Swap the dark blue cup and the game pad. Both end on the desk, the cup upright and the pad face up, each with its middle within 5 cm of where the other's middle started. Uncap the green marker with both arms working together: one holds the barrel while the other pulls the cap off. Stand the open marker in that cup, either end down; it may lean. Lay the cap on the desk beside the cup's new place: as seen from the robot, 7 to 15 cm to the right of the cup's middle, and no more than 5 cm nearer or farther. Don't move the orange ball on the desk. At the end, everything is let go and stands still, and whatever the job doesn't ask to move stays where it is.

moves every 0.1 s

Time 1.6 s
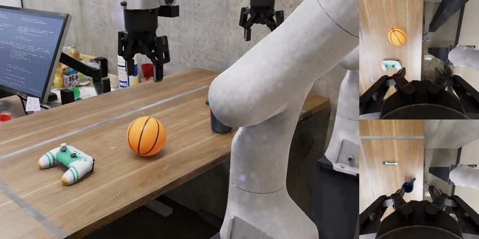C521 R564569592501600500572499431085e649483511 L479570499502600499574497432085e565484420

R493506501499500501500 L494505503500495500500
R487513503498500501500 L487509506500490500500
R472527505496500503500 L473520513500479500500
R459541507493500504500 L462530518500470500500
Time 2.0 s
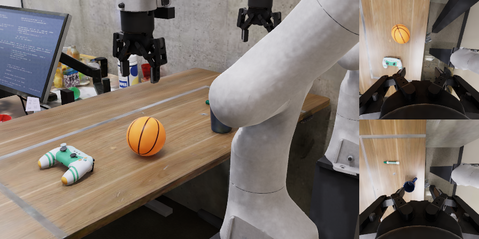C521 R562570593500600501572501431085e648483512 L477571500501600500579499438085e564483421

R450554508491500504500 L449541526499460499500
R445563509489500504500 L442549531499454498500
R444567511489499504500 L437556535499451497500
R444568513489499504500 L436560537499451496500
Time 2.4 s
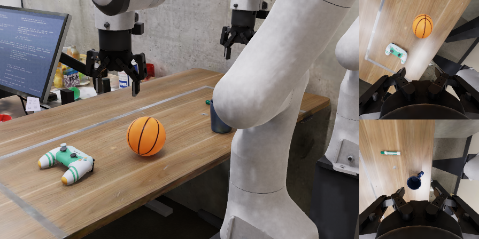C521 R546587594493599492572500430085e633477527 L460584507498600501598502482085e548477438

R447565514490499503500 L436563537499452496500
R450563515491499503500 L437565537499452497500
R458552513493499502500 L438567536499453497500
R466542511494500502500 L439569534499454498500
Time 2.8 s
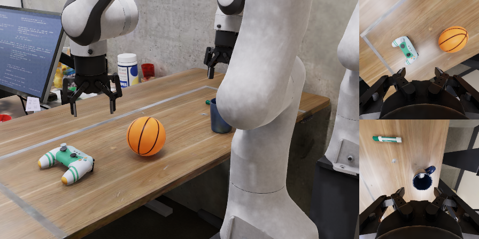C521 R534603597490598484572496431085e616476541 L443601516499600501595500530085e525478454

R477527509496500501500 L442566531499458498500
R485515506 L446563528499462499500
R491507505 L456551522498470499500
R494504503 L464540517498477500500
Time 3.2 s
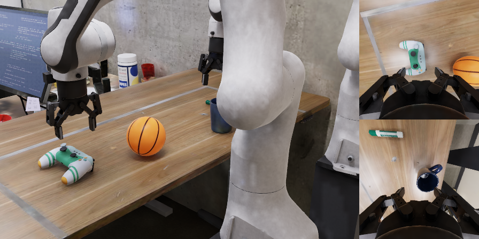C521 R530607599490598482572495431085e609478546 L430618523501600501579499562085e506485465

R495503501 L476525512498486500500
R496504500 L485513508499492501500
R497505500 L492506505499496501500
R498504501 L495503503
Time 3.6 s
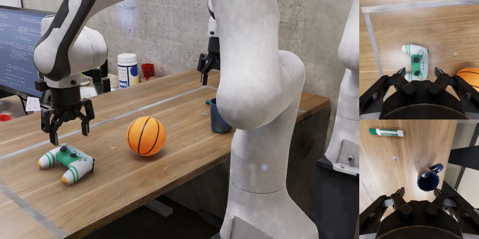C521 R530608598489598482572495431085e609478546 L426622525501600501573499568085e501489468

R498504501 L497503501
R499502501 L497504501
L498504500
L498504501
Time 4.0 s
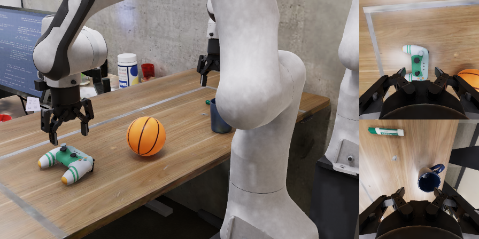C521 R529609599489598482572495431085e608478547 L426622525500600500572500569085e501489468

L498503501
L499502500
hold
hold
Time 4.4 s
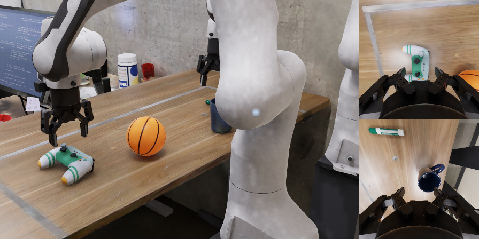C521 R529608599489598482572495431085e608478547 L425623525500600500572500569085e500490469

hold
hold
R501508499501500500460 L502509499
R501516499502500499460 L503519497
R502525499503499498461 L504528496
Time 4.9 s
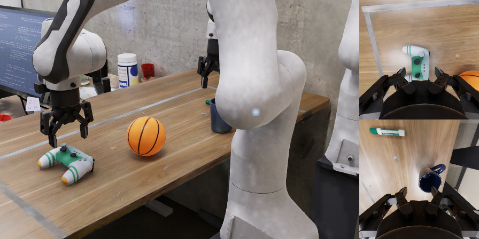C521 R529609599489598483572496431071e608478547 L425624526500600500572500569085e500490469

R503532498502499497471 L505535495
R503532497502499498481 L505534495
R503530498501500498491 L505530496
R502523498 L504522497
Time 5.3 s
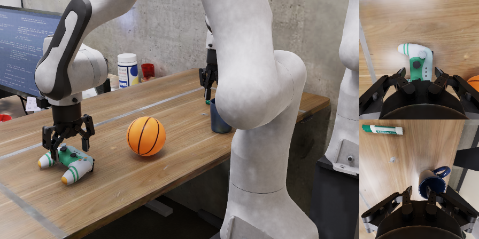C521 R529618599491598484572496431042e603480551 L426634525500600500572500569085e495494472

R501518498 L503516498
R500511497 L502508499
R499506497 L502503499
R499503497500499500460 L502500499500501500460
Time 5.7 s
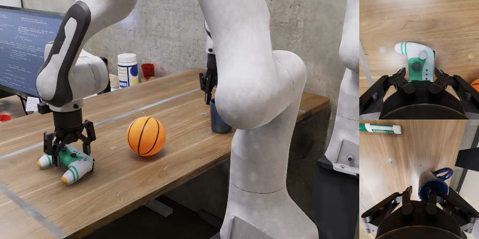C521 R530621599492598484572495431043e600481552 L426638524500600500573500569085e493496473

R499502497500499500460 L501499499500501500460
R499502497500499500462 L501499499500500500460
R499502497500499500472 L501499499500500500460
R499502497500500500482 L501499499500500500460
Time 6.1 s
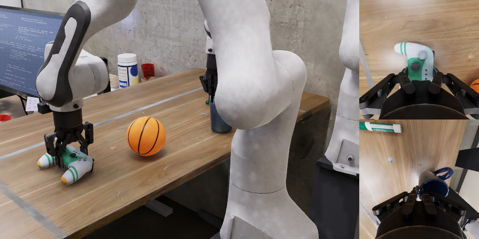C521 R529621599492598484572495431009e600481552 L426638525500600500573500569064e493496473

R500502498500500500491 L502500499500500500460
R501502499500500500493 L502500499500500500460
R501502499500500500493
R502493499500500500493 L502491499
R502483499 L502483499
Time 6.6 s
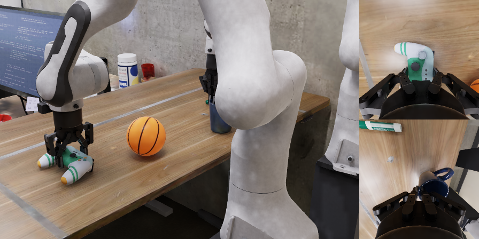C521 R529621599491598484573496431008e600481552 L426638525500600500573500569064e493496473

R502466499 L502469499
R502450500 L502455499
R503443500 L503451498
R504442501 L505453497
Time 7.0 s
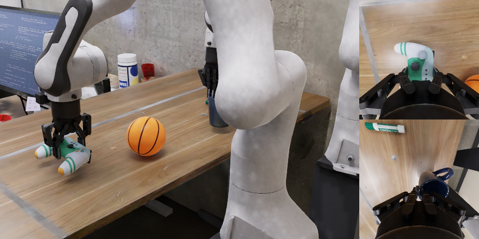C521 R528614599490598484573497432008e604479549 L424629525499600500573501569064e497493471

R506455501 L507466496
R508469501 L509479496
R508480500500502497493 L509489496
R508486500499502497493 L509493496
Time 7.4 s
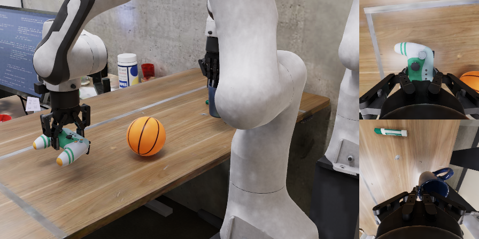C521 R528607599490598485573497432008e609478546 L424624525498600500573501569064e500490469

R507489500 L508493497
R504491501 L506492498
R502493502 L504492500
R500496501 L502494500
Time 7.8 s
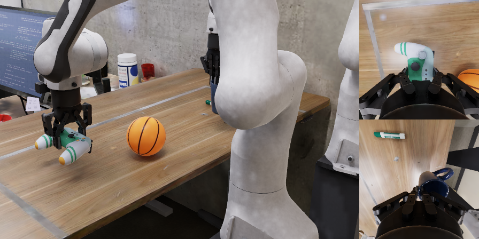C521 R530604599491598484572496431008e611477545 L426623524500600500572500569064e501489469

L501497501
hold
R499502500 L500502500
R499502500 L500503500
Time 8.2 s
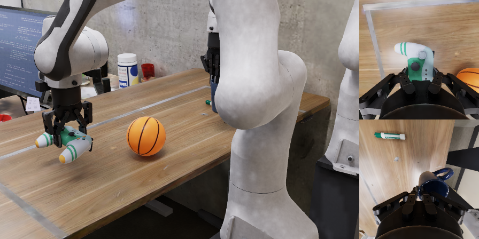C521 R530603599491598484572495431008e611477545 L426622524500600500572500569064e502488468

R499502500 L499502501
R499502500 L499502501
R499502500 L498501501
R499502500 L498501501
R499502500 L498501501
R498502500 L498501501
R498502500 L498501501
R498501500 L498501501
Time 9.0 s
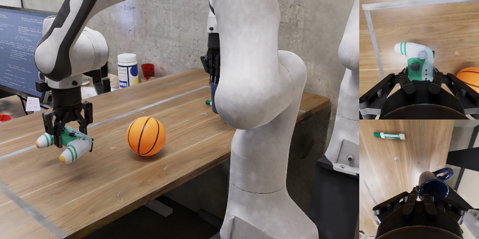C521 R530604599491598484572495431008e611477545 L427622524500600500573500569064e502488468

L498501501
L498501501
L498501501
L498501501
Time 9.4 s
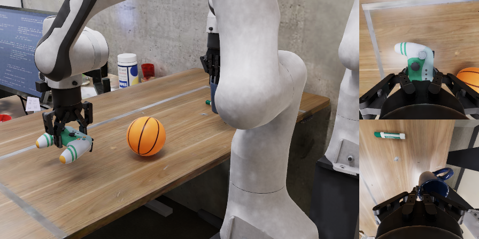C521 R530604599491598484572495431008e611477545 L427622524500600500573500569064e502488468

L498501501
L498501501
L498501501
L498501501
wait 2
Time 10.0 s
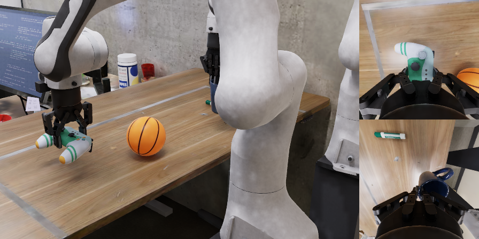C521 R529604599491598484572495431008e611477545 L426622524500600500573500569064e501489468

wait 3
R492495495500501500493 L500498491500504500490
R483489489500503500493 L501496482500508500490
R466477478500507500493 L501492462500515500490
R452467469500510500493 L504488444500520500490
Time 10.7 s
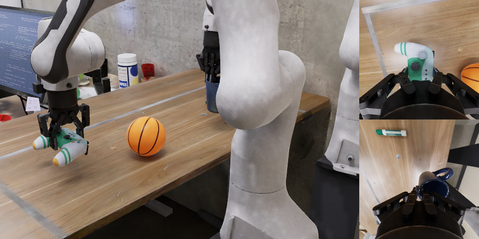C521 R524601596490598485570496429008e610477544 L424623519501600500579500561064e501488466

R442459461500512499493 L507485427500526500490
R438454457500513499493 L510482417500529501490
R437455457500513499493 L513485412501532501490
R438458459500514498493 L515489412501533501490
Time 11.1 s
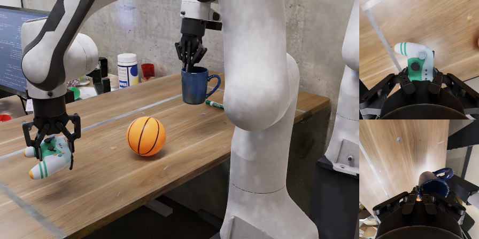C521 R504588583487598486561497421008e608477542 L422620496501600500594499535064e504484458

R437465460500515498493 L516495418500531501490
R434473461499515497493 L516499424500529501490
R430482461499515497493 L515500443500523501490
R426489460499516497493 L514500458500518501490
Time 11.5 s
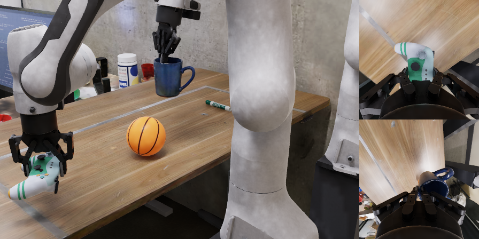C521 R485579570485598488550497413008e602479542 L423621474501600500600499508064e508482452

R423496460500516497493 L512498477500512501490
R422500459500516497493 L511497491500507501490
R421507459499516498493 L510495498500503501490
R421511459499516498493 L509495500
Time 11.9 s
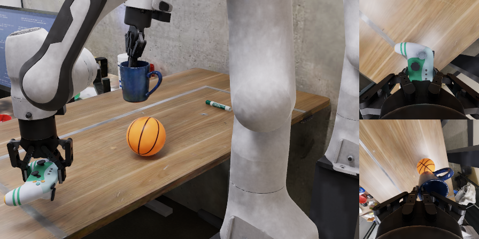C521 R463579556484598490536497407008e587485543 L424622470501600500600499501064e508481450

R421518461499516498493 L509495500
R421524462499516498493 L509495500
R422529462500516498493 L509495500
R422533463500515499493 L507496499
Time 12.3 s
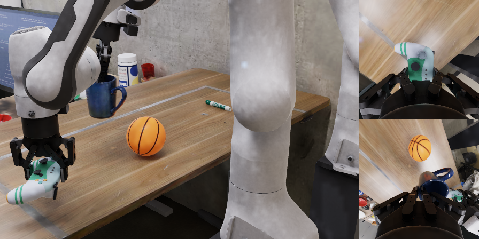C521 R443586542484598492522496403008e570497543 L426621470500600500600500500064e510481450

R426535467500514499493 L504498499
R429535471500514500493
R443532481500511500493 L499501498
R456529490501509500493 L498502499
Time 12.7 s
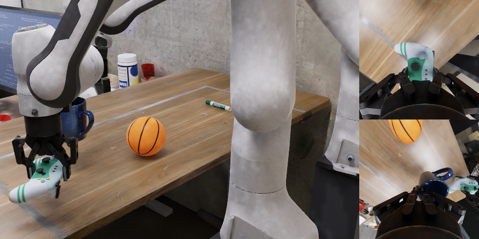C521 R426598532484598493512495401008e555514539 L427620470500600500600500500064e512480450

R470526498501507500493 L498502500
R478524503501505500493 L498502501
R485523505500504501493 L498502501
R489523505500503501493 L498502501
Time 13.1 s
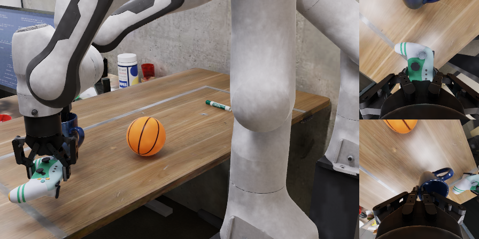C521 R422608530485599494509495401008e549524538 L427620470500600500600500500064e512480450

R491524505500503501493 L498502500
R491525504500503502493 L498502500
R490524504500503503493 L498502500
R489523504501502504493 L498501500
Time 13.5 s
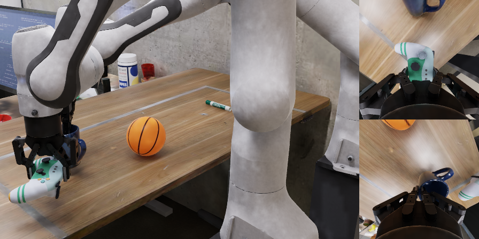C521 R422617531487599494508495400008e547528538 L427620470500600500600500500064e511480450

R490518503501502504493 L498501500
R490513503501502504493 L497500500
R491505503500502503493 L497500500
R492501504500502503493 L498499500
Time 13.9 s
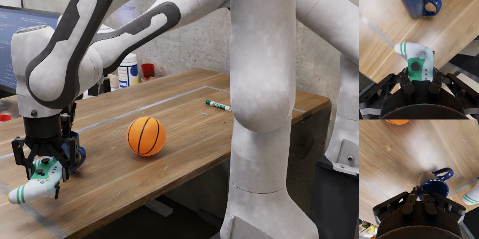C521 R422621531486599494509495400008e547530537 L426620470500600500600500500064e511480450

R492501504500502503493
R492501504500502503493
R492501504500502503493
R492501504500502503493
